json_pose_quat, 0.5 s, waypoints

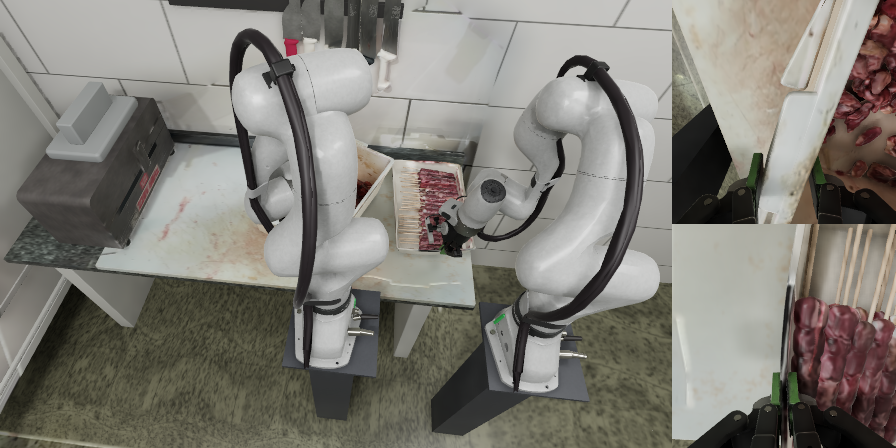R 304 -94 50, 6 15 -99, 98 20 9, 9. L 257 412 153, -3 -2 -100, 99 -17 -2, 42. Camera -441 196 1189, 58 6 -81, 11 -99 1
{"right": {"position": [0.304, -0.094, 0.050], "rotation": [0.026, -0.627, -0.775, -0.077], "gripper": 0.009}, "left": {"position": [0.257, 0.412, 0.153], "rotation": [0.000, -0.764, -0.645, 0.017], "gripper": 0.042}}

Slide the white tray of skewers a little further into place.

{"right": {"position": [0.334, -0.092, 0.027], "rotation": [0.020, -0.617, -0.783, -0.077], "gripper": 0.000}, "left": {"position": [0.268, 0.330, 0.143], "rotation": [0.007, -0.695, -0.717, 0.054], "gripper": 0.000}}
